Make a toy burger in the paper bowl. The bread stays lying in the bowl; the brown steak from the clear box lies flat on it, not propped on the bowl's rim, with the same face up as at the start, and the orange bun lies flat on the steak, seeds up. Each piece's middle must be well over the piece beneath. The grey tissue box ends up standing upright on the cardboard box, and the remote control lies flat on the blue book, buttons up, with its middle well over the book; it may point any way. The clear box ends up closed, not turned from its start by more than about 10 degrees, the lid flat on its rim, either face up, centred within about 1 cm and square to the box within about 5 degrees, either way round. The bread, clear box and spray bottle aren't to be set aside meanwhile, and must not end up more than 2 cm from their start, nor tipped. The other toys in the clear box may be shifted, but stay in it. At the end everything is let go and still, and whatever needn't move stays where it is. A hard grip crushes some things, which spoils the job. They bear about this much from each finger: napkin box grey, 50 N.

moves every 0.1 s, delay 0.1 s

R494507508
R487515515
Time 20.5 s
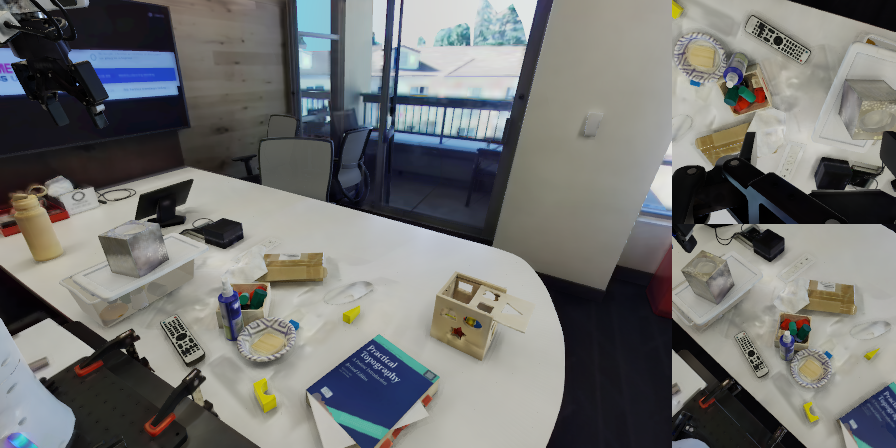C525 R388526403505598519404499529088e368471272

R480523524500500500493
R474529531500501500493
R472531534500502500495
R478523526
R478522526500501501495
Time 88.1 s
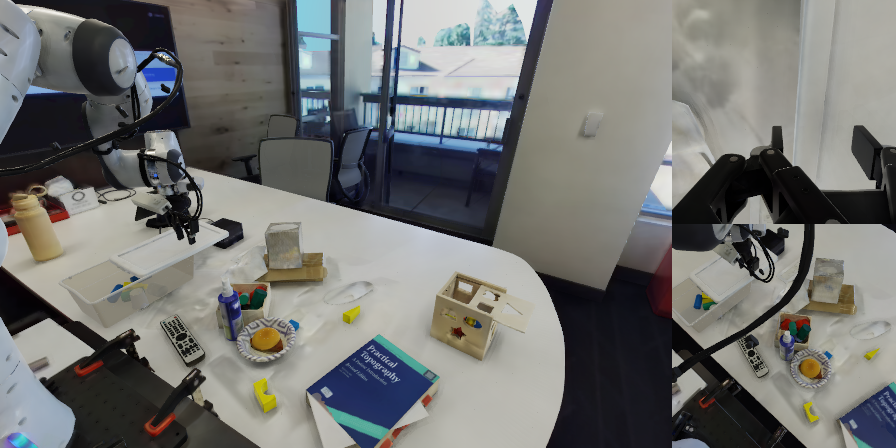C525 R378630487501600502415499552054e395495390

R501515499497502501500
R500513499
R499512500
R498510500
R498510500
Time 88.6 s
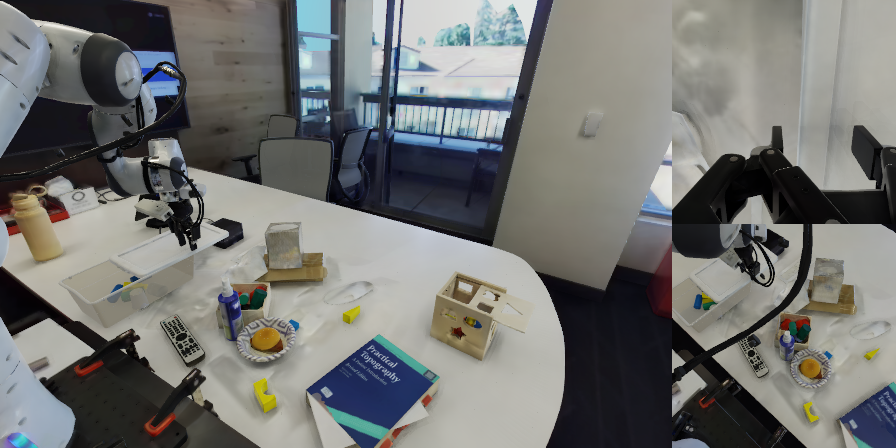C525 R379635486501600501415500553054e395499392

R498509500
R499509501
R499506501
R499503501
hold
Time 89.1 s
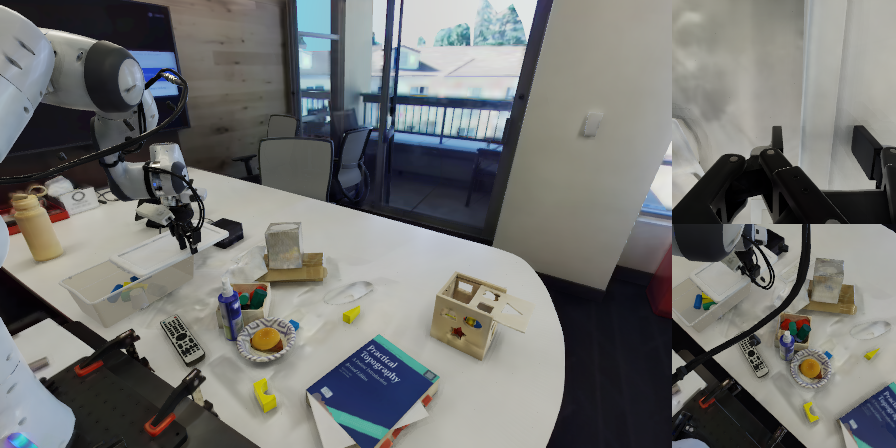C525 R379637486500600500415500553054e395500393

hold
hold
hold
hold
hold
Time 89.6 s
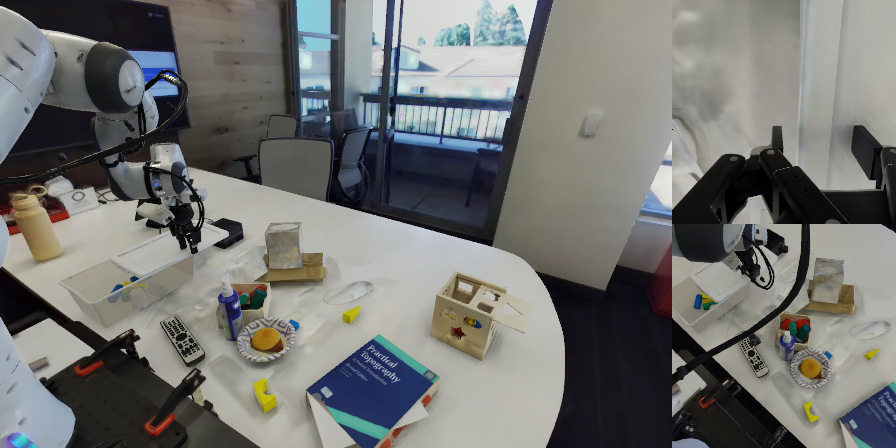C525 R378637487500600501416500554054e395501393

hold
hold
hold
R501500499499499500460
R501500499499499500460
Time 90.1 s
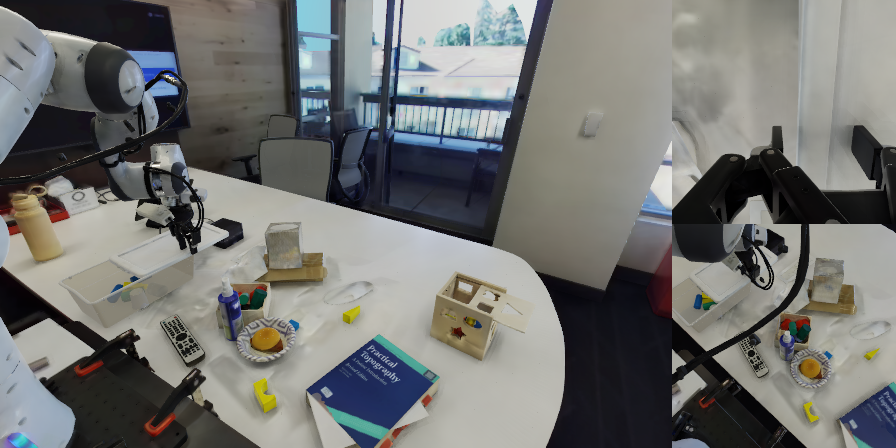C525 R378638487500600500416499554051e395501393

R501500499499499499460
R500500499500499500460
R500500499500500500467
R500501498500500500476
R500501498500500500479
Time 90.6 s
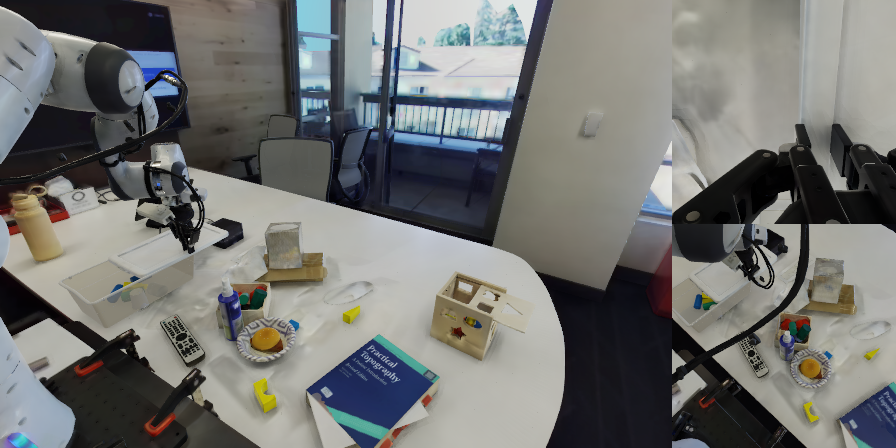C525 R378637487500600500416500554021e394500393

R500501498500500500479
R500501498500500500479
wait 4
R500490498
R500479498
R496467492
R492455486
R484458473
R477465461
R473475452
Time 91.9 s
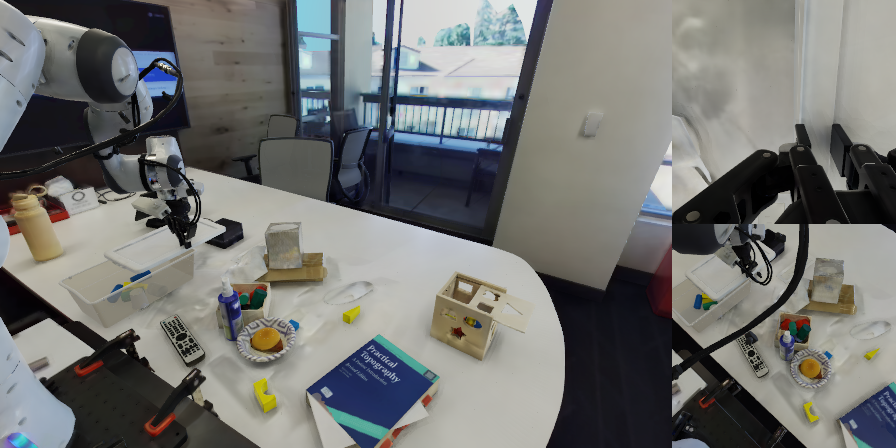C525 R376630483500600500415500552021e393495390

R479482462
R479484463
R479485464502502500490
R476485460503502500490
R481484469503502500490
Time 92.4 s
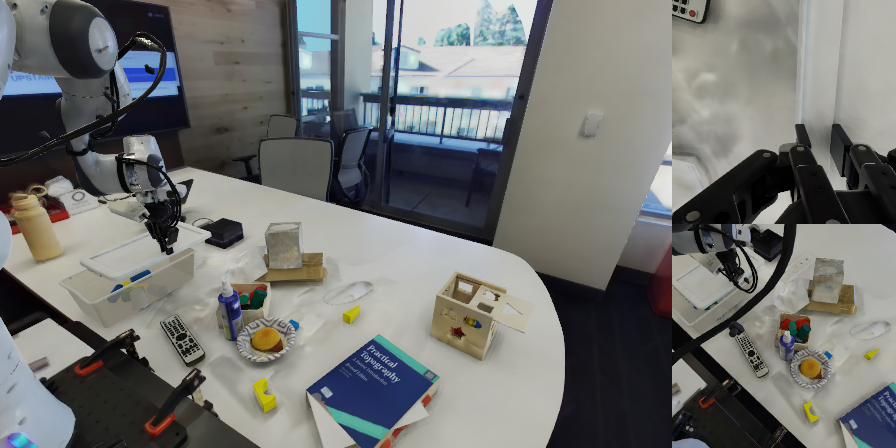C525 R367630469500600497415502552021e390487386

R482488471503502500490
R485491475504502500490
R486494477504502500490
R490494483504502500490
R495497491504501500490
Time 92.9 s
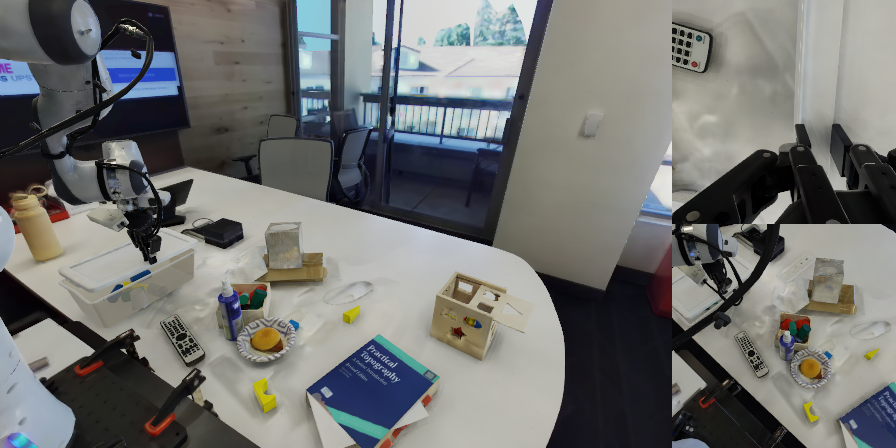C525 R361631459500600496415502553021e388483383

R499499498504501500490
R501500502504501499490
R501500504504501499490
R499502506504501500490
R498504506504501500490
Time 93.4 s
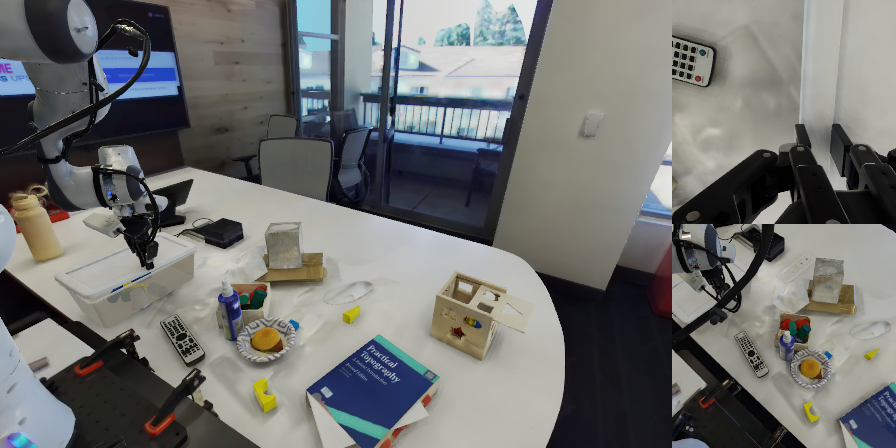C525 R361633456500600496415502553021e387483383

R498506507504501500490
R498507507504501500490
R498505508504501500490
R497501509504501500490
R497500508504501500490
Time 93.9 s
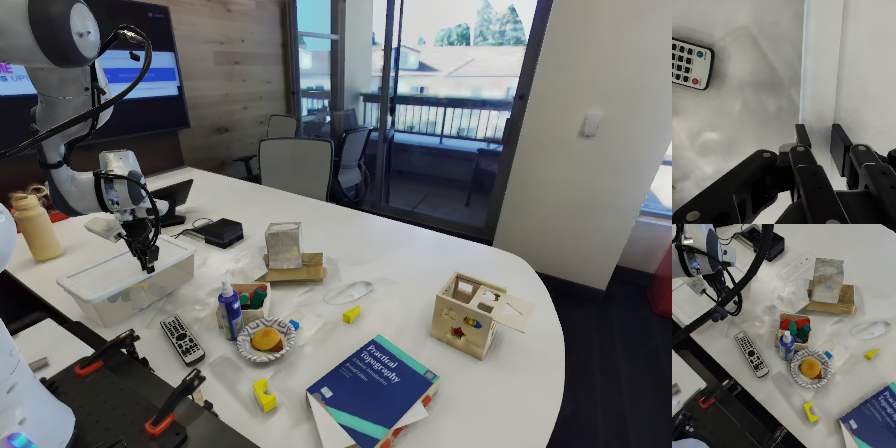C525 R361636456500600497415501553021e386485384

R498499508503501500490
R498499508503500500490
R498499508503500500490
R498499507503500500490
R498498506
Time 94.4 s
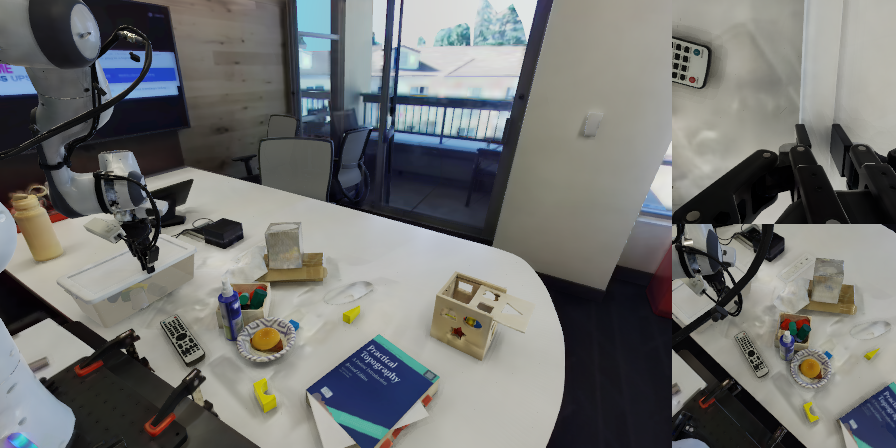C525 R361636457500600498415501553021e386485384

R499498504
R500498503
R500499502
hold
hold
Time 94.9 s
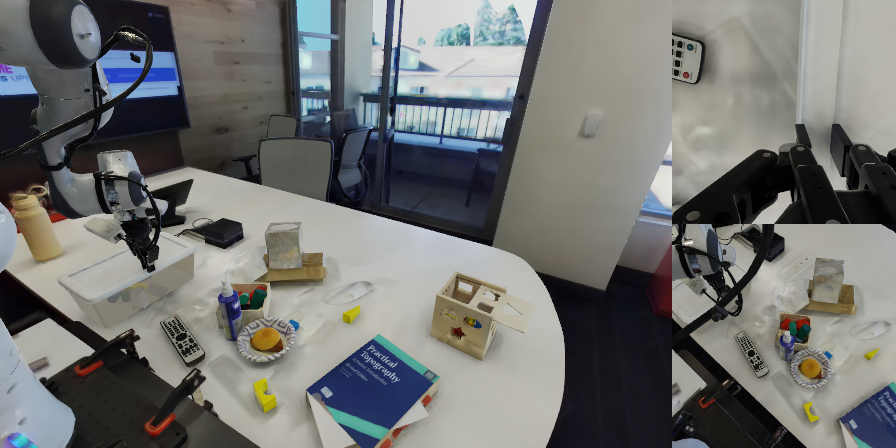C525 R360636458500600500415500553021e386485384

hold
hold
R500500500500500500521
R500500500500500500521
R500500500500500500521
R500500499500500500514
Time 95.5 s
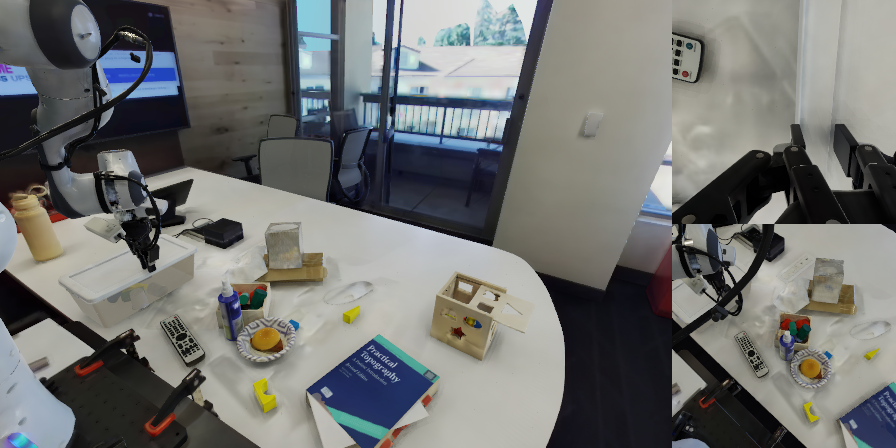C525 R360636458500600500415500553037e386485384

R500500499500500500505
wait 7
R500488499
R500476498
R503468496500497500500
R505462491499494500500
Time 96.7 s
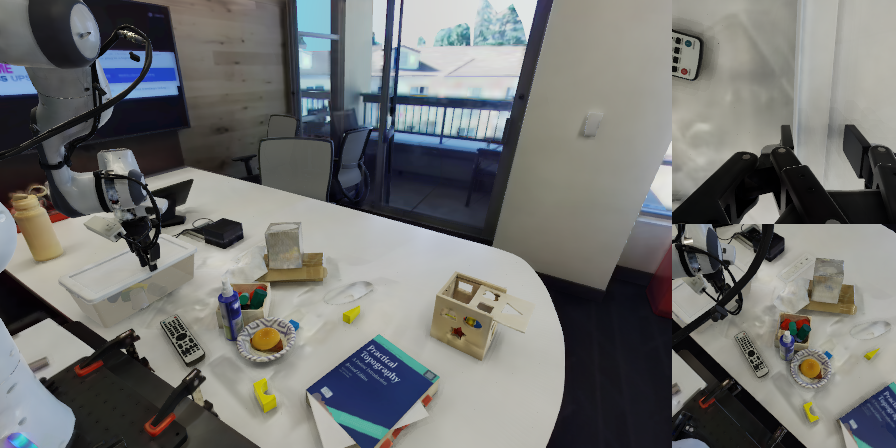C525 R360634460500600502415499553042e387484383

R512467479498486500505
R520474468497480499505
R527482460497475499507
R530488456497473499500
R530490456498472500507
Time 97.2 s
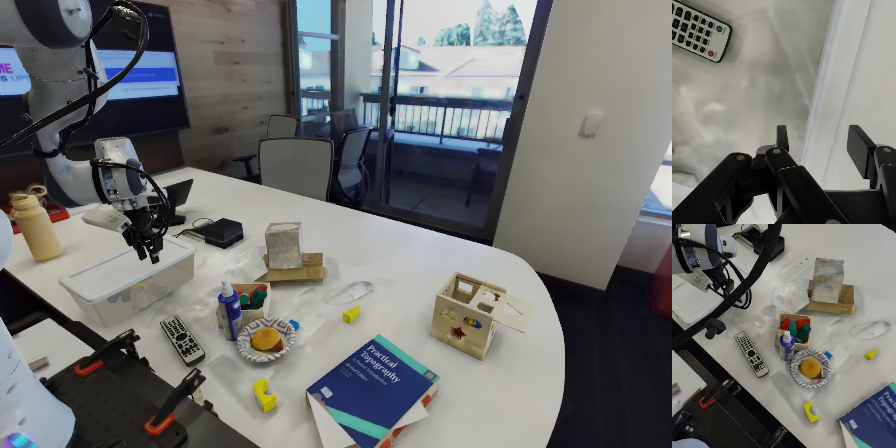C525 R366627453501600501406500534050e390478377

R528491459499471501500
R527491460500471501506
R526491461500471501500
R525491462501471501506
R525490463501470500500
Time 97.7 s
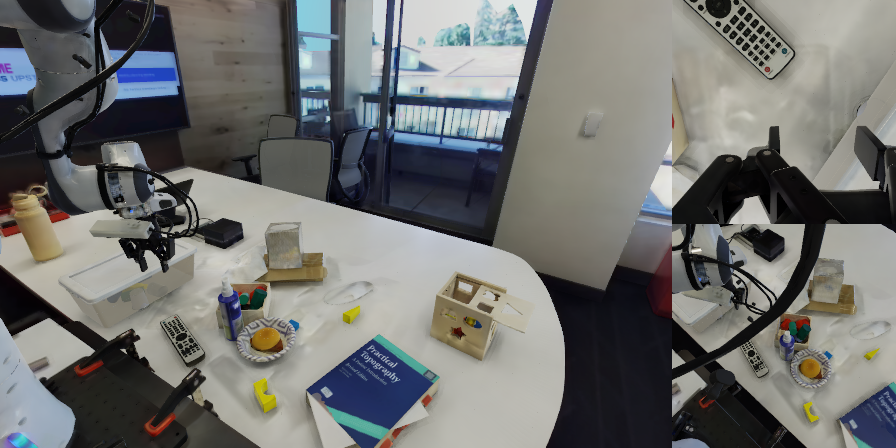C525 R375628442500600499400500504058e396473373

R526490463501470500507
R526490464501470500500
R526490464501470500507
R526491465501470500500
R524494467501471500506
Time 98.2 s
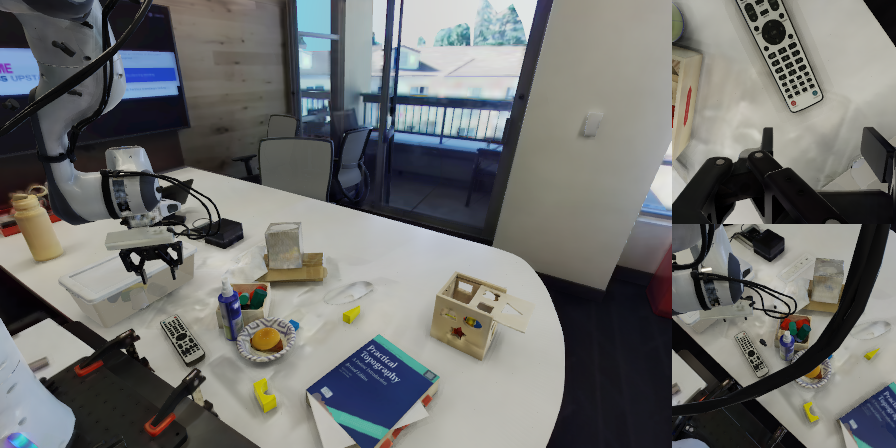C525 R386628429500600499406500465069e402470367

R523496470501471500500
R520501474501471500507
R517504477501472500500
R516516480501480500500
R515527482501488501500
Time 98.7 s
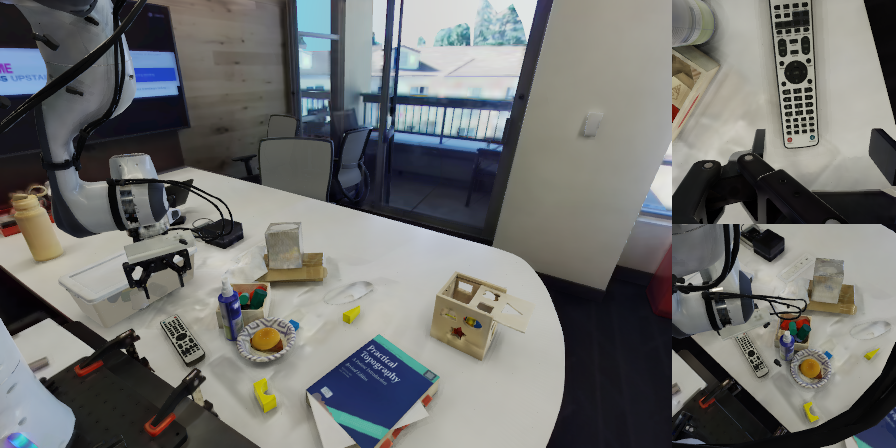C525 R392630420501600499421500438076e406469365

R511526487501493501500
R504533493500497502500
R500533499
R498533504
R499531507
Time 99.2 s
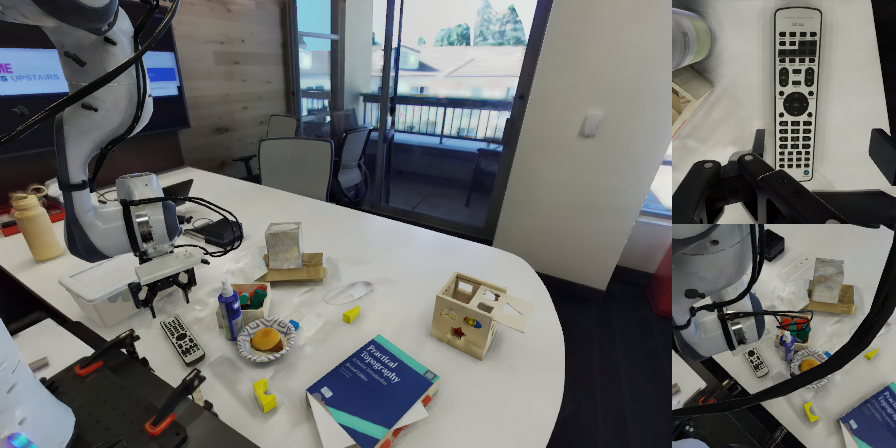C525 R396640414500600499426499433076e407474371

R500527508
R501520508
R501517508
R502514507
R502513507
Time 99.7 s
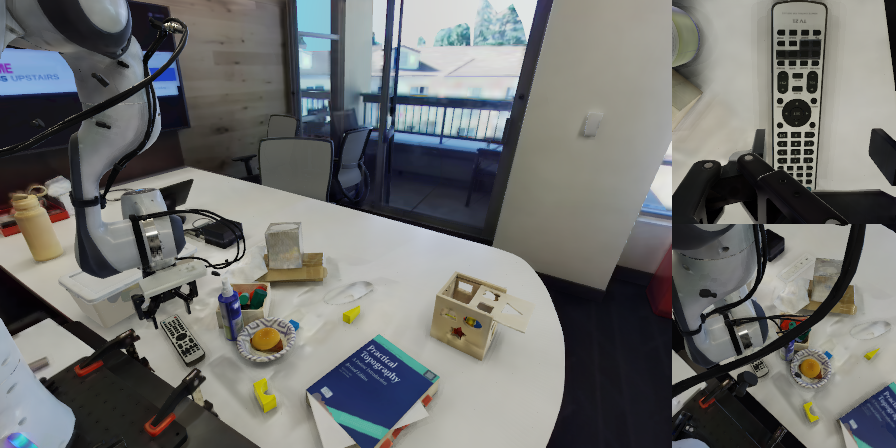C525 R395648414500600498426499432076e405481379

R501512507
R501512507
R501512507
R501510506
R501507506
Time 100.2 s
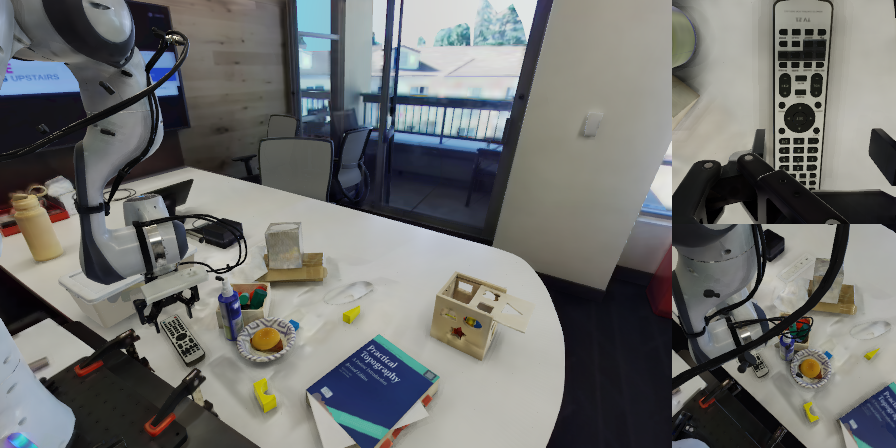C525 R395651414500600498426499432076e404484381

R501505506
R501503506
R501502506
R501501506
R501501505
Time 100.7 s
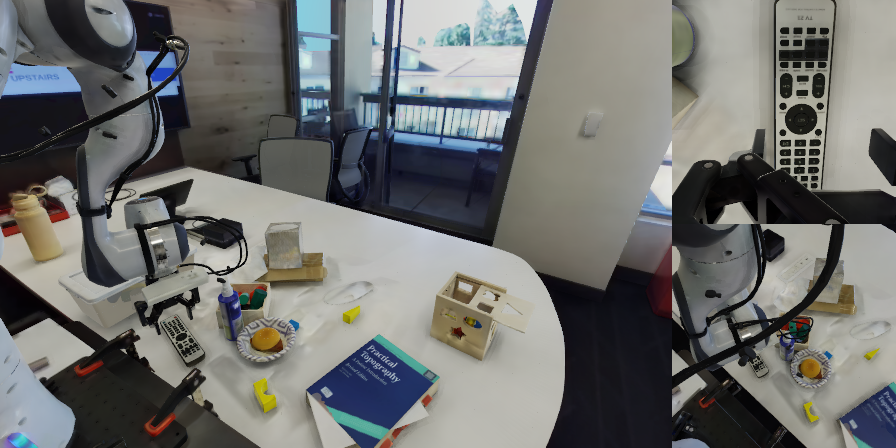C525 R395652415500600499426499432076e403485382

R501501503
hold
hold
hold
hold
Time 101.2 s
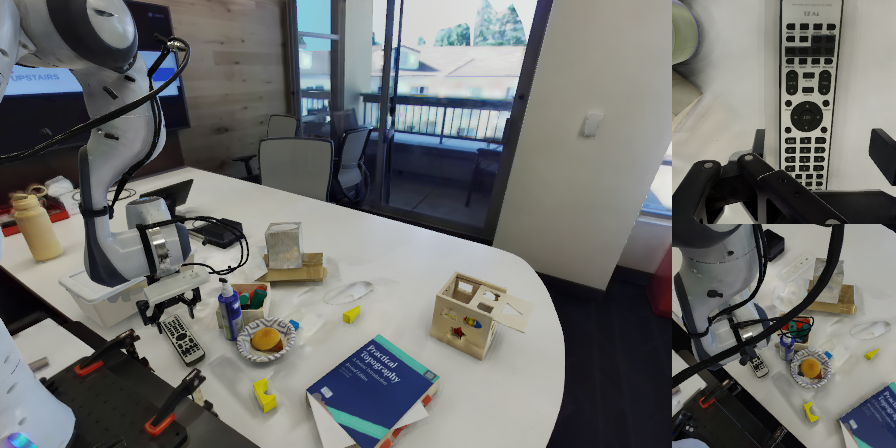C525 R396653416500600499426499432076e403486383

hold
R500510500
R500520500
R500531500
R499539500
R499536501
R500530502
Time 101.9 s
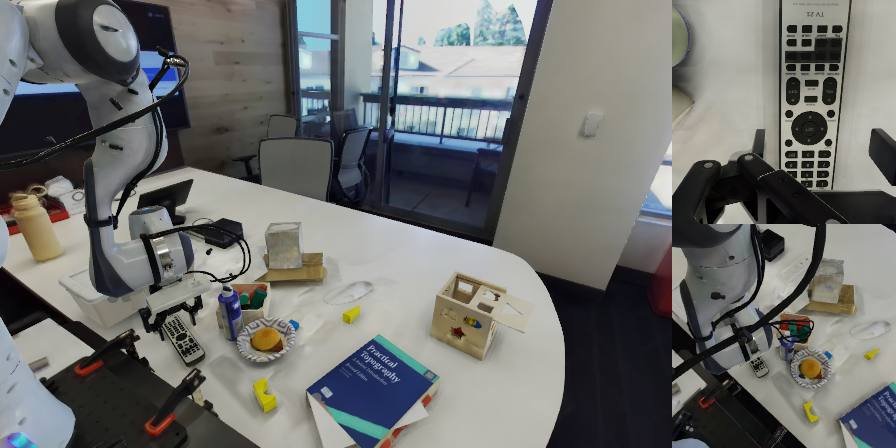C525 R396661415499600499426499432076e400493388

R501521503501500499490
R501513504501500499490
R501507503501501499485
R500503503500501499493
R501501503500501500494
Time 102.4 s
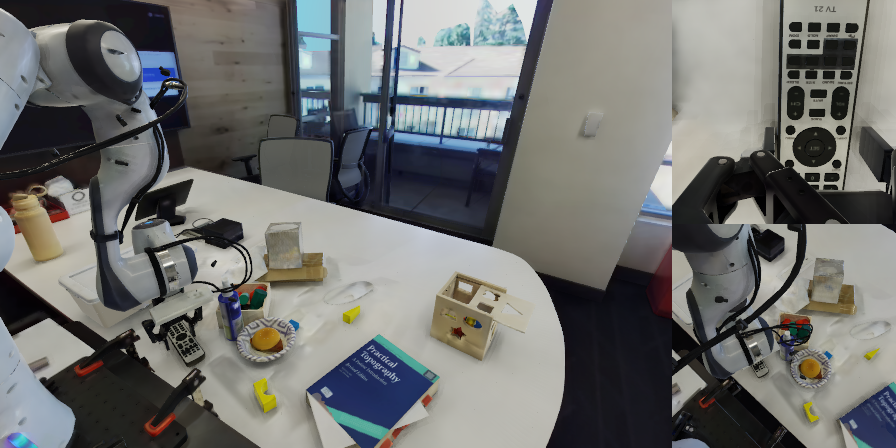C525 R395666415500600500427500431057e397499392

R502500502
hold
hold
hold
hold
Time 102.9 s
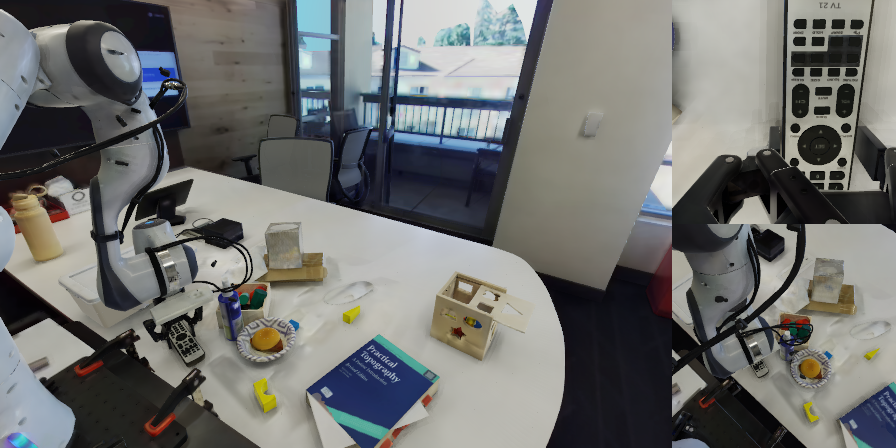C525 R396666416500600500426500433058e397499392

hold
R498500499
R499500498499499500460
R499500498499500499460
R500500498499500499460
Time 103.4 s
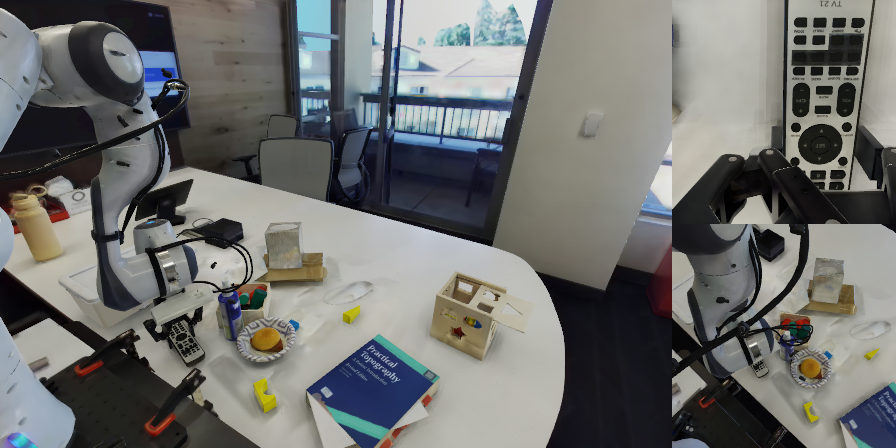C525 R396666416499600500426500432049e397499392

R501500499499500499460
R501500498499500499460
R501500499499500499460
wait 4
R501488498
R501476498
R501455499
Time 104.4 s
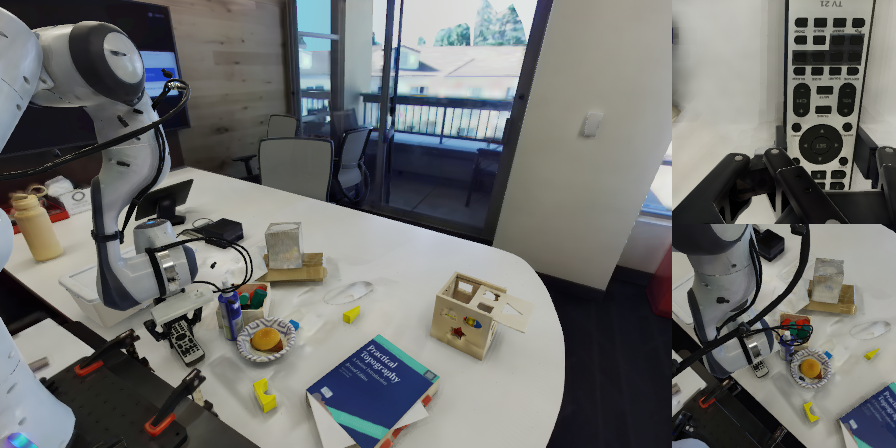C525 R396666416499600500426499432049e399497390

R501436499
R504417497
R506429494
R508424489
R515424480
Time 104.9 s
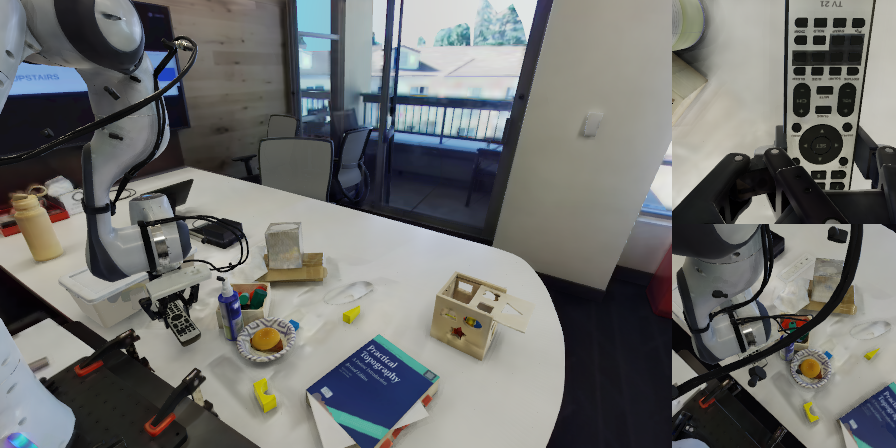C525 R396648419499600500426499432049e407482377

R521420474
R521437475
R534443466501499497490
R541448459500499496490
R543454459500500497490
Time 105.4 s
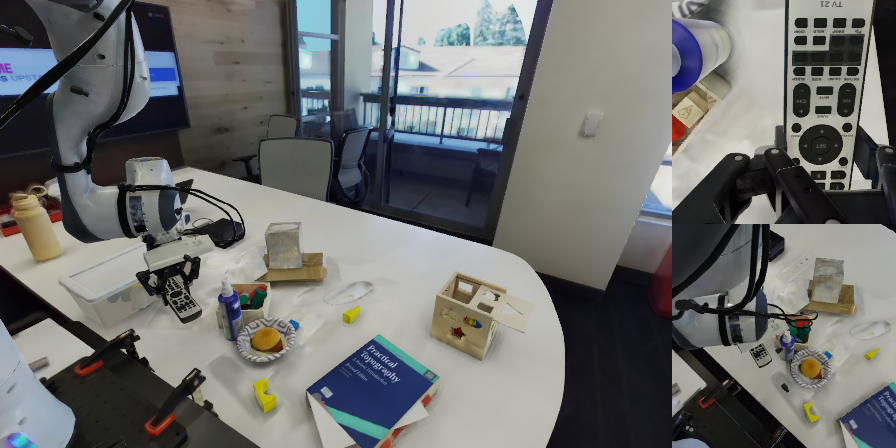C525 R403627413496600499426497433049e411466356

R545458460500500496490
R544463462501499495490
R534472469500499494490
R535475471500499493490
R538476473500499493490
